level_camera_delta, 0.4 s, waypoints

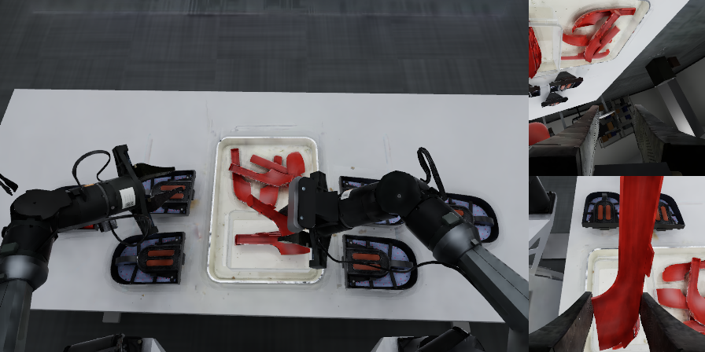R 30 640 210, -70 72 6, 5 -3 100, 44. L -180 616 287, 67 54 51, -35 -37 86, 32. Camera 856, -1 90 43, 100 2 0

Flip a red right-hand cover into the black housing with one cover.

R497482505508496521487 L547476475494508480501
